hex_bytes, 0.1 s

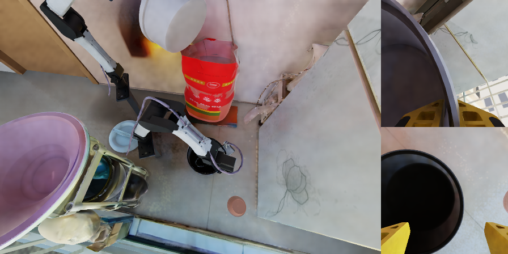R 106 794 196, 28 94 19, 58 0 -81, 73. L -95 219 583, 95 16 -26, -3 -81 -59, 7. Camera 1050, -4 90 44, 100 5 0

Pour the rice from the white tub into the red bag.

8008008008008008003867777E17888C87E3828FFF
